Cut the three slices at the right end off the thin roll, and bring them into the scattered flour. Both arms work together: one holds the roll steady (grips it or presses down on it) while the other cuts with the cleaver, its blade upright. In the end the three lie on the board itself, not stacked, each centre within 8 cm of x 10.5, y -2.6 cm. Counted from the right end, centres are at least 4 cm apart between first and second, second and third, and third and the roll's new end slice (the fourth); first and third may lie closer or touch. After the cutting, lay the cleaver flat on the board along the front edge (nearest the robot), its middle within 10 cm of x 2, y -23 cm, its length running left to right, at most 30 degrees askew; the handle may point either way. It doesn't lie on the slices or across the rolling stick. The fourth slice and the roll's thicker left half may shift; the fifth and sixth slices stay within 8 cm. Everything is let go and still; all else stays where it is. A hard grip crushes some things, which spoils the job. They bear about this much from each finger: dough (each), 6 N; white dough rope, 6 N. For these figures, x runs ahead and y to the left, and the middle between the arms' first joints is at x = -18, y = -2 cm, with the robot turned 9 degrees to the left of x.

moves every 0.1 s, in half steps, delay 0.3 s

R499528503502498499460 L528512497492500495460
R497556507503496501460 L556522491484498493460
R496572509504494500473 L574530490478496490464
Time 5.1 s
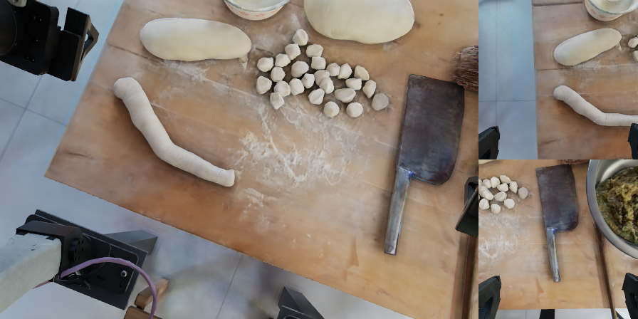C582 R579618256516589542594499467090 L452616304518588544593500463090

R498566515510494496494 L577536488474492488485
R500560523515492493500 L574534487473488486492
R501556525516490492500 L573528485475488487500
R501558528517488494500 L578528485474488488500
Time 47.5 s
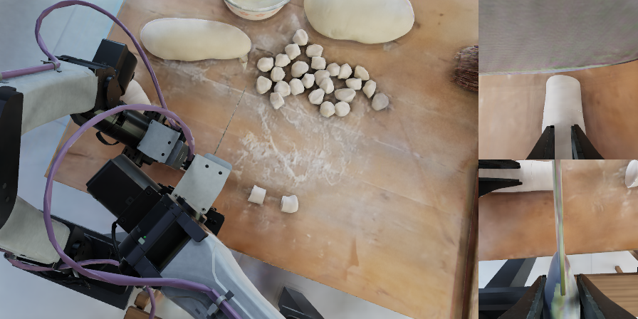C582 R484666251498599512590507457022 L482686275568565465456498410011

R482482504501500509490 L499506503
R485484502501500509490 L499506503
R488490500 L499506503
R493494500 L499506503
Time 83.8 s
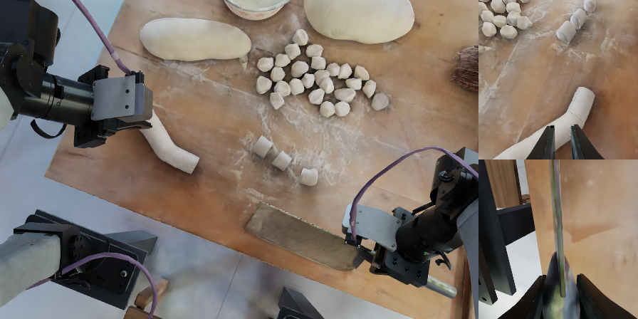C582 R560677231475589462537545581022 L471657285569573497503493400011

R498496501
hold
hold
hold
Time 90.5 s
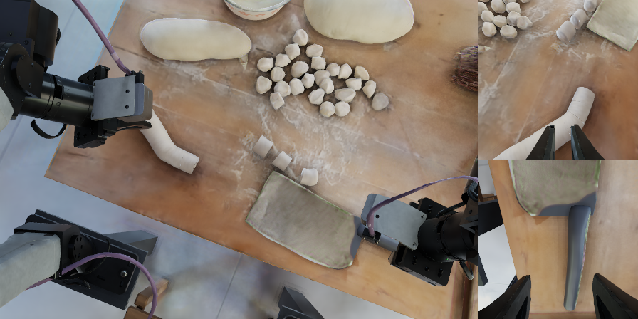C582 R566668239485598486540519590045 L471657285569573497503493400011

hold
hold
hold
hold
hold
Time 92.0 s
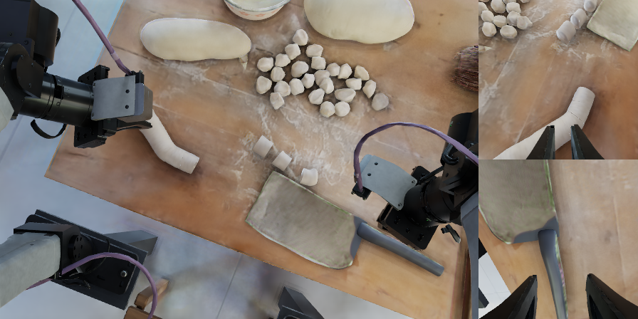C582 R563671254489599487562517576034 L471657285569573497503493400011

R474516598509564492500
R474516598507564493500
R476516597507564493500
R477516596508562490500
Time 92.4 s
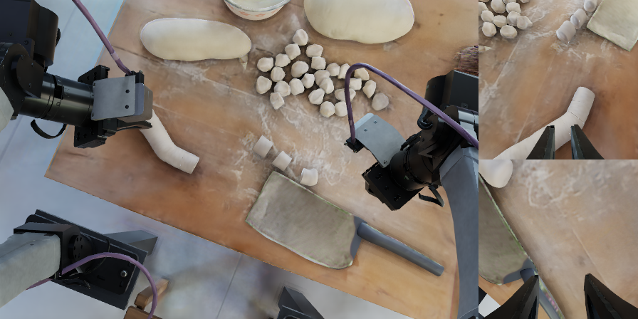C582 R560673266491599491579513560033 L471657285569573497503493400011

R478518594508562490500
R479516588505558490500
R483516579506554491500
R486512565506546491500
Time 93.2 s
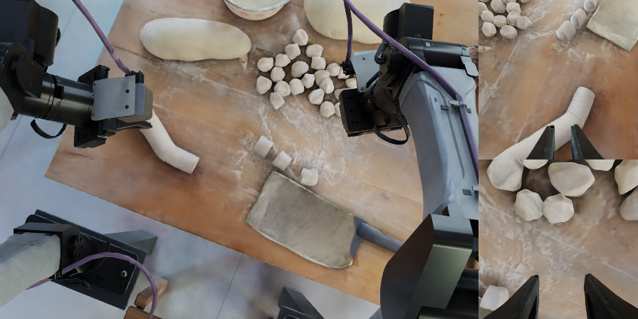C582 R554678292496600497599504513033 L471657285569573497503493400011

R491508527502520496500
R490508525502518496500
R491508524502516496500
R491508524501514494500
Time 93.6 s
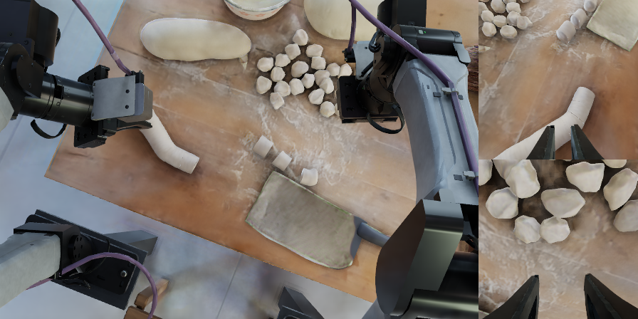C582 R553679295497600498600503504033 L471657285569573497503493400011

R491508524501514494500
R493506519502510496500
R493506511502508496500
R495506508502506496500
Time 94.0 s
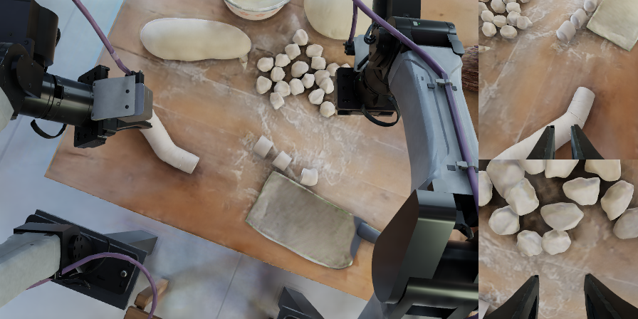C582 R552679298498600498600502498033 L471657285569573497503493400011

R495506508
R495506508
R495506508
R495506508
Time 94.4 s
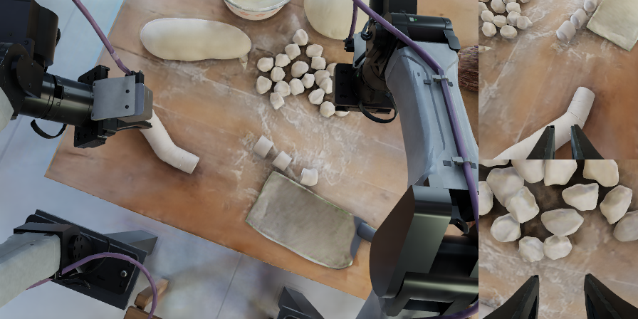C582 R552679299499600498600501495033 L471657285569573497503493400011

R498504508
R500504504
R502502503
hold
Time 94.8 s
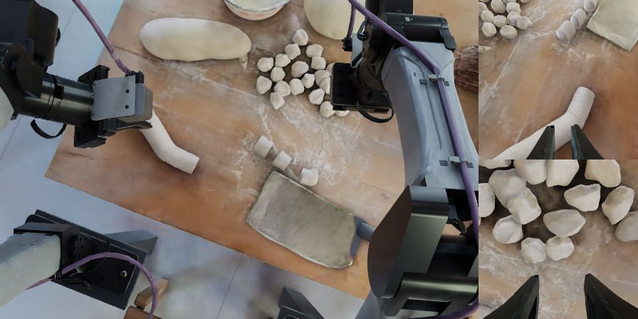C582 R551680299500600498600500494033 L471657285569573497503493400011

hold
hold
hold
R503510498
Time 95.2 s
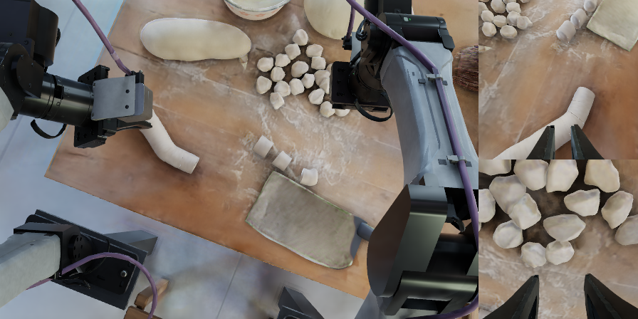C582 R552680300500600499600500493033 L471657285569573497503493400011

R506520499
R506530499
R505538497
R504536495
R503532498
R504524500
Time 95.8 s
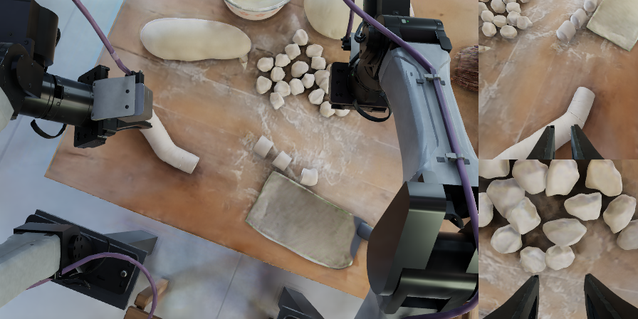C582 R552682300500600500600500493033 L471657285569573497503493400011

R506520501
R509518499
R510514496
R513512494
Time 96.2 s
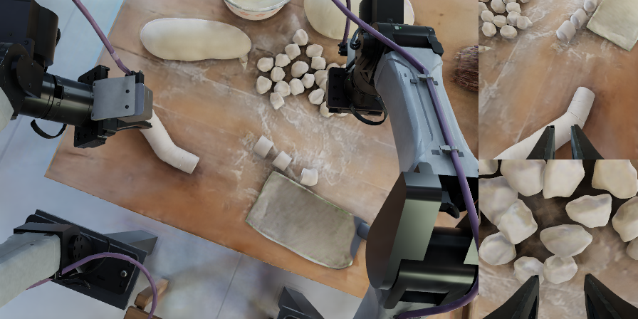C582 R552686300500600499600500493033 L471657285569573497503493400011

R519510493
R524508492
R523508491
R521508492
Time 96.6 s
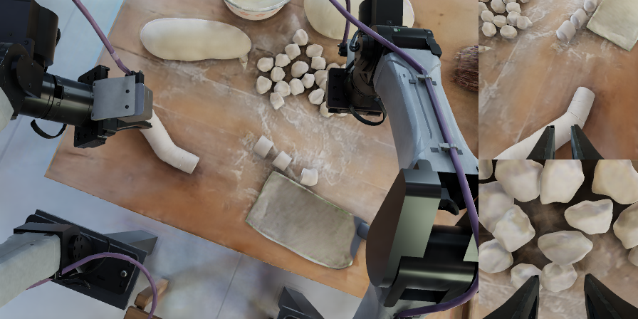C582 R552688300500600500600500493033 L471657285569573497503493400011

R521506492
R516506492
R516506492
R510504494
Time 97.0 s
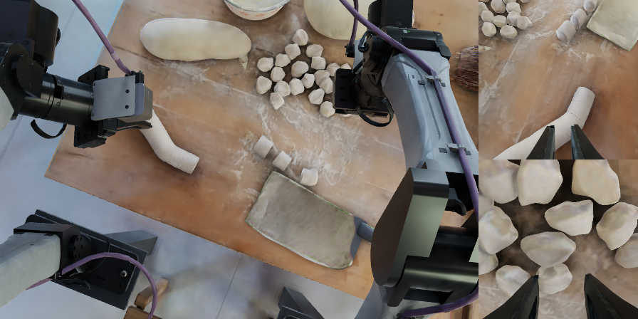C582 R555688300500600500600500492033 L471657285569573497503493400011

R507504493
R503492493
R499480494
R499456491
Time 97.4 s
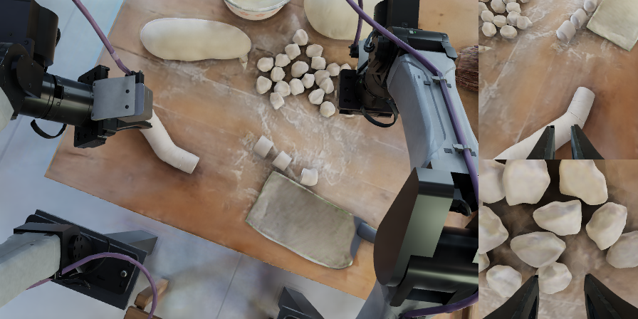C582 R556688300500600500600500493033 L471657285569573497503493400011

R499432491
R503410493
R503396493
R503410493
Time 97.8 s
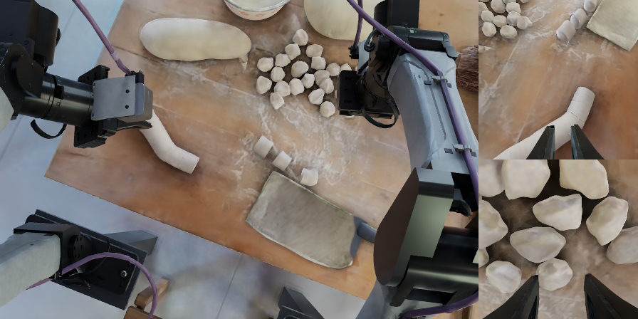C582 R556687299500600498600500493033 L471657285569573497503493400011

R502430492
R502450492
R503462493
R503464498
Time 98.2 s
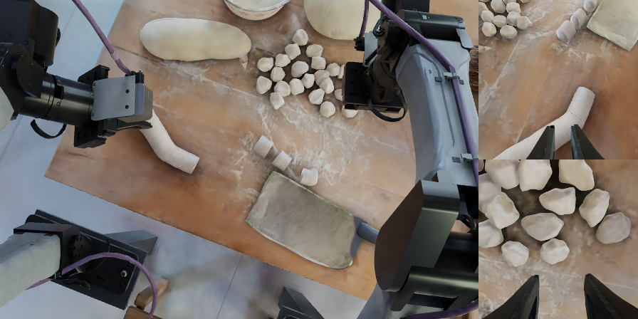C582 R556679299500600498600500493033 L471657285569573497503493400011

R504464500506498501500
R504466502507498500500
R500472504507498500500
R500484504
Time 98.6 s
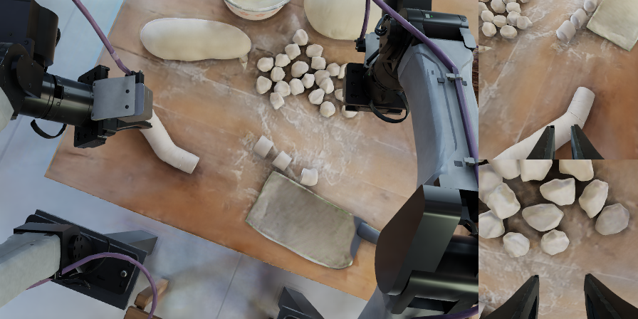C582 R556678298500600496600500493033 L471657285569573497503493400011

hold
R500506500
R502508499
R499508498
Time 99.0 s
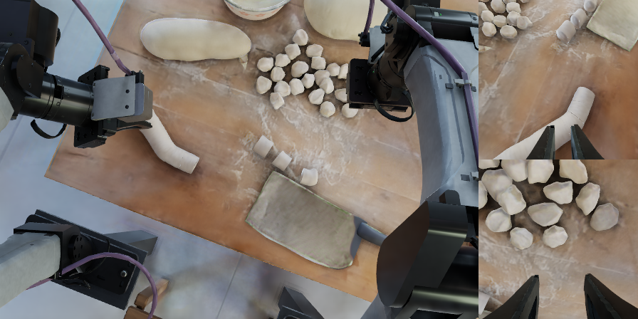C582 R556673299500600500600500494033 L471657285569573497503493400011

R499508498
R499508498
R499508498
R499508498
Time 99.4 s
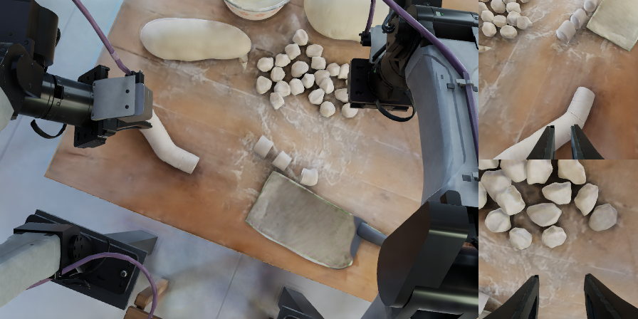C582 R557673299500600500600500494033 L471657285569573497503493400011

R499508498
R499506498
R499506498
R499506498
R499506498
R499506498
R500504500
R500504500
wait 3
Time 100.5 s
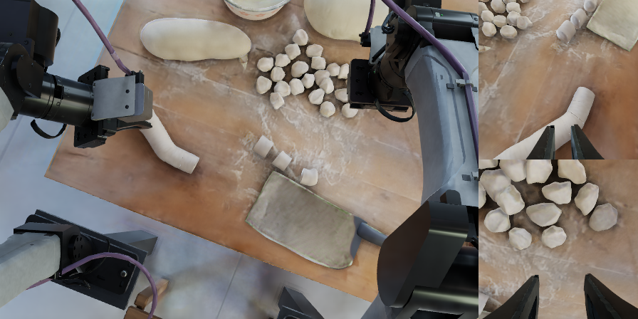C582 R557673298500600500600500494033 L471657285569573497503493400011

hold
hold
hold
hold
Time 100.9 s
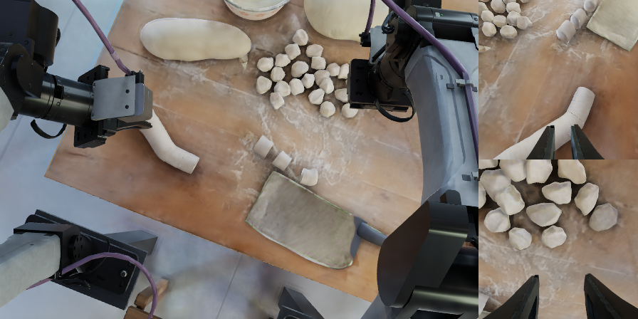C582 R557673298500600500600500494033 L471657285569573497503493400011

done
